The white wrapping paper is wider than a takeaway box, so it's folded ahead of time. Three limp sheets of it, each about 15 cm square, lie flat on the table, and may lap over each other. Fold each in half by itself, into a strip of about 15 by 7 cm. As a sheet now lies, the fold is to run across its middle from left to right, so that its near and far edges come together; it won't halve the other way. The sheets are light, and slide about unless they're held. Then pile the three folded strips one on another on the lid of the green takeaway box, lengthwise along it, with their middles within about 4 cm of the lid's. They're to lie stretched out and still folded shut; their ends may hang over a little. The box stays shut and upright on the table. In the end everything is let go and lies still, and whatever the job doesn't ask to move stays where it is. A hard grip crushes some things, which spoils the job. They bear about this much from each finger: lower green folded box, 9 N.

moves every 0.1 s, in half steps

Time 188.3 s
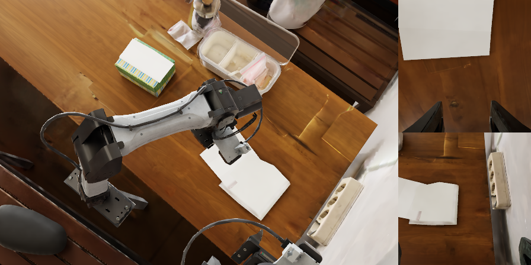C575 R535670233543573553578499438098 L505717302498600499422498438040

R486494503504490500500 L535554441498504508500
R486494503504490500500 L531550450497502506500
R486494503504490500500 L526544460497500506500
R486494503504490500500 L516538472499498505500
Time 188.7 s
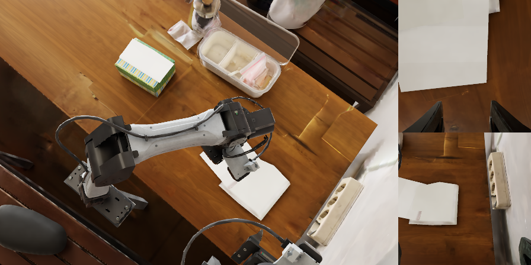C575 R535670233543573553578499438098 L511722292496600498419496441040

R486494503504490500500 L513534479499498505500
R486494503504490500500 L512530481
R486494503504490500500 L512532481499500505500
R486494503504490500500 L511532482
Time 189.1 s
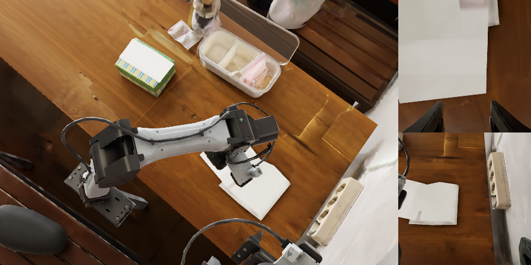C575 R535670233543573553578499438098 L513725289495600498419495442040

R486494503504490500500 L512530484
R486494503504490500500 L511526487499502503500
R486494503504490500500 L511526487
R486494503504490500500 L511524487
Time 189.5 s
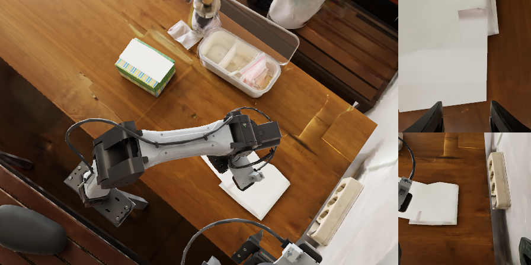C575 R535670233543573553578499438098 L514726287496600497418495443040

R486494503504490500500 L507524492
R486494503504490500500 L504522495
R486494503504490500500 L502520499
R486494503504490500500 L502518499
R486494503504490500500 L502518499
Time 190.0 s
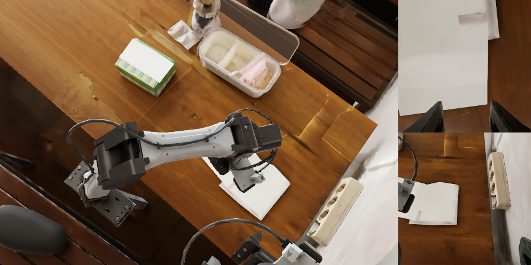C575 R535670233543573553578499438098 L515727287496600497418495443040

R486494503504490500500 L502518499
R486494503504490500500 L502516499
R486494503504490500500 L502508499
R486494503504490500500
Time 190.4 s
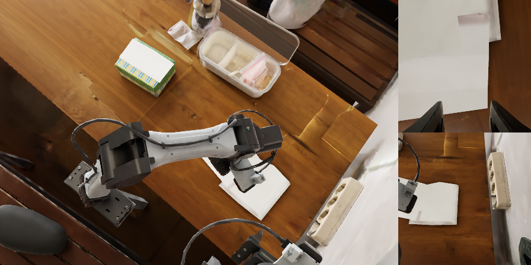C575 R535670233543573553578499438098 L515729286494600497418493443040

R486494503504490500500
R486494503504490500500
R486494503504490500500
R487494505504482500500
R486494508504474500500
R490494510506468499500
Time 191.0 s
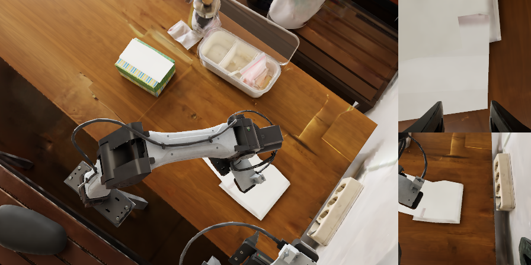C575 R534670233540573556582500442098 L515729286494600497418493443040

R498494513504468500500
R498500522500472500500
R494502526500476500500
R490502527500480500500
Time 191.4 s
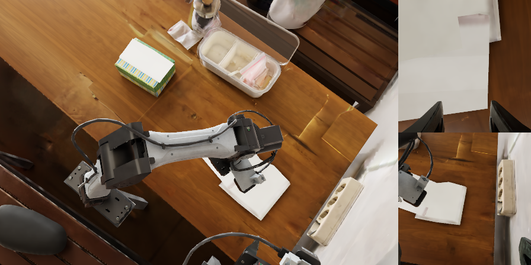C575 R534669232536571561586500449098 L515729286494600497418493443040

R498502522500488500500
R503502517
R506502515
R507504512
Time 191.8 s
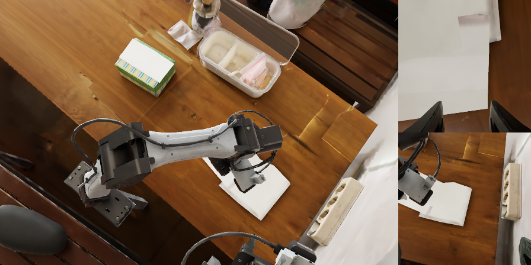C575 R533669233533570563589500454098 L515729286494600497418493443040

R507502508
R505500504
hold
hold
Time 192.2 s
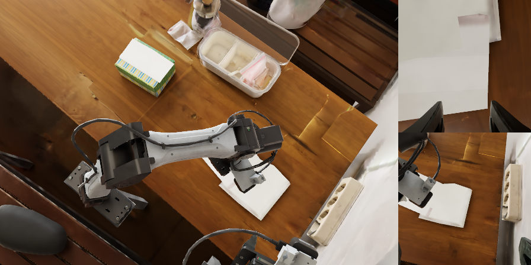C575 R534669235532571563589500454098 L515729286494600497418493443040

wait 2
L484526493
L474546487
L466556485
L480538489
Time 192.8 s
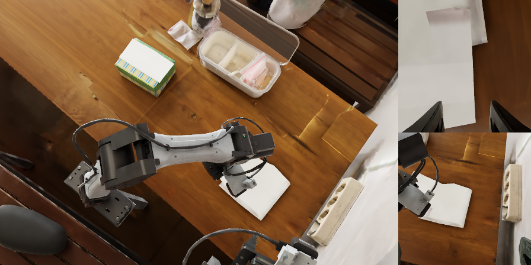C575 R534669235532571563589500454098 L509738284488599496419488443040

L502522496503500489500
L513516502502498487500
L512516505501498490500
L505518501501498495500
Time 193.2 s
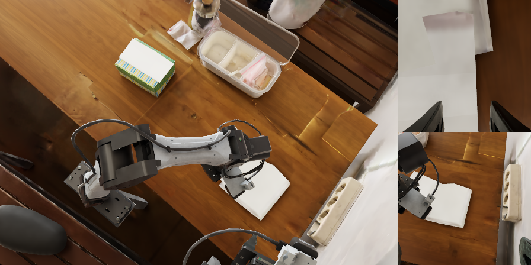C575 R534669235532571563589500454098 L510741284492600497418492443040

L501514502
L498518501
L496522500
L494526501
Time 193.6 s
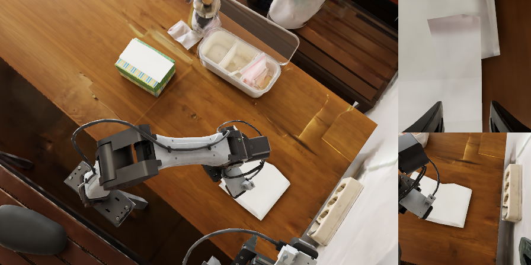C575 R534669235532571563589500454098 L511742284494600497418494443040

L494528501
L493524499
L491520500
L491516500
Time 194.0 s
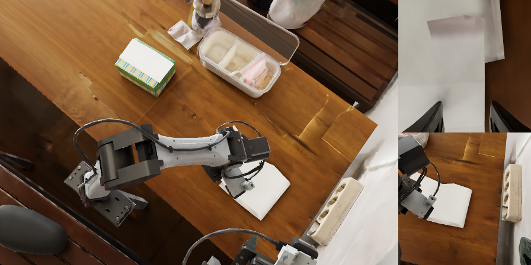C575 R534669235532571563589500454098 L511744284495600497418494443040

L491514500
L490514499
L490514499
L491512500
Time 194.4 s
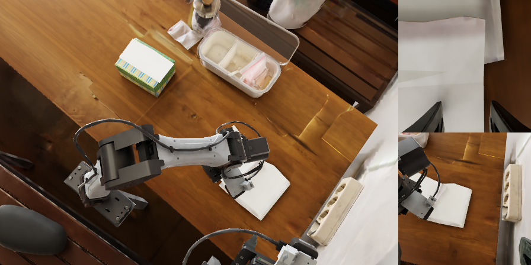C575 R534669235532571563589500454098 L510745284494600497418494443040

L496508500
L496506500
L496506500
L496506500
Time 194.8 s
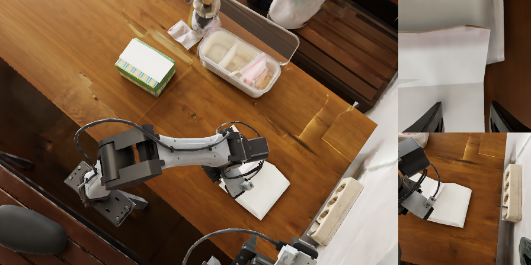C575 R534669235532571563589500454098 L510745284494600497418494443040

L496504500
L496504500
L496504500
L496504500
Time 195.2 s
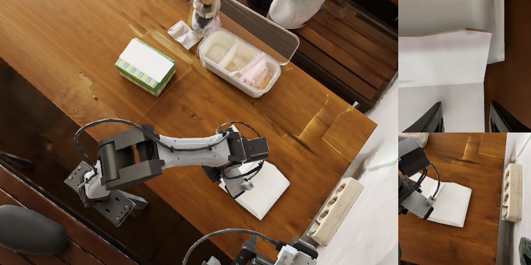C575 R534669235532571563589500454098 L510745284494600497418494443040

L496504500498500501486
L496504500498500501486
L494502497499502503466
L499504498500502500472
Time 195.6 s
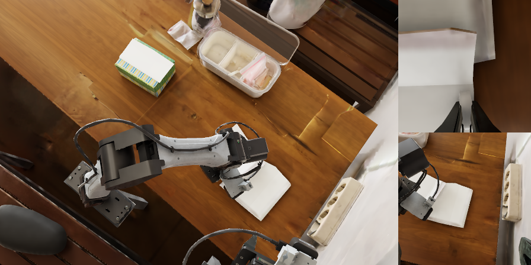C575 R534669235532571563589500454098 L509745283493600496419492443009

L504502502501502497490
L505502504501500497492
L505502501501502497492
L505502501501502497492
L507472501
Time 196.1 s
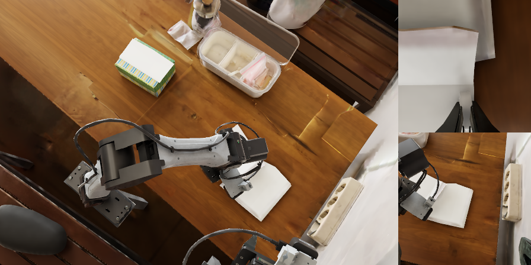C575 R534669235532571563589500454098 L509745283493600496419492443008

L506440499504502495492
L514412504503502494492
L523384512504500491492
L542378525506500487492
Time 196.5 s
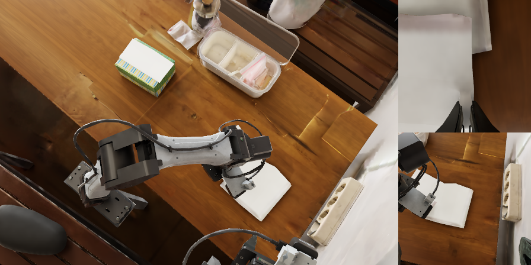C575 R534669235532571563589500454098 L511739284492600497419492443008

L547384531506502487492
L552412539506502490492
L556442549504502495492
L554480550503502498492
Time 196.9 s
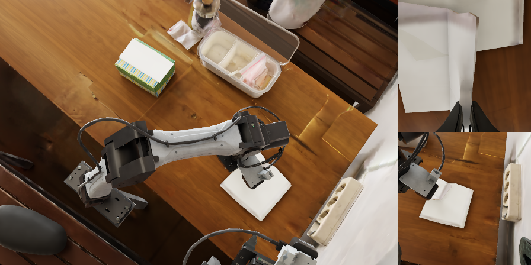C575 R534669235532571563589500454098 L522729290499600499419499441008

L553500548
L543508540503506498492
L549522541505506497492
L540538535503504498492
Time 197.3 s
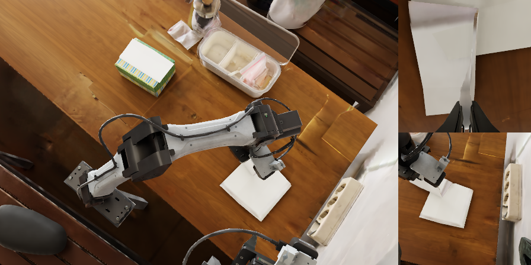C575 R534669235532571563589500454098 L528729295500600500419500442008

L532550528
L513554515499504505492
L513530511
L520496511501504490526
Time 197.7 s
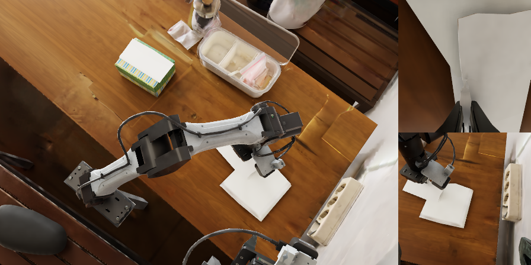C575 R534669235532571563589500454098 L531741298494600500419495442011

L520484511503504489526
L510490517502504492531
L501498522502504492513
L500498521501504495506
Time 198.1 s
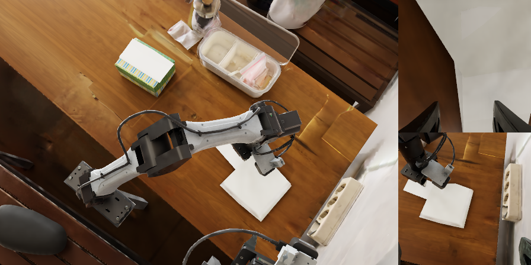C575 R534669235532571563589500454098 L531742299496600500419497442045

L505496518502504492500
L516490512503504489500
L515496505502504492500
L512496505502504492500
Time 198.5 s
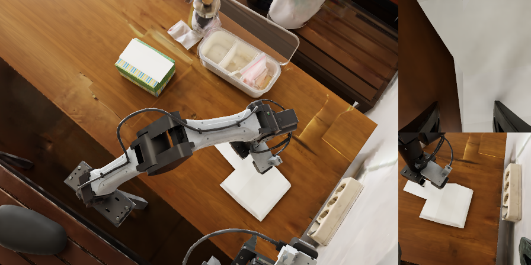C575 R534669235532571563589500454098 L530745301496600500419497442045

L514502504502504492500
L512508505502504492500
L512510505501504495500
L512510505501504495500
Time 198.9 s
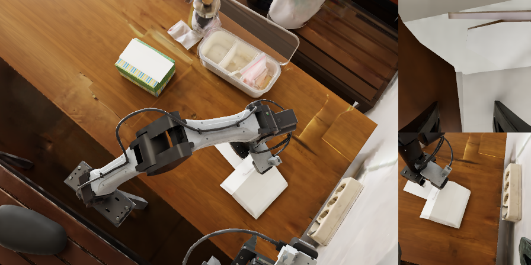C575 R534669235532571563589500454098 L530745301497600500419497442045

L512508505501504495500
L512508505501504495488
L511508503501504495487
L513508506501504495493
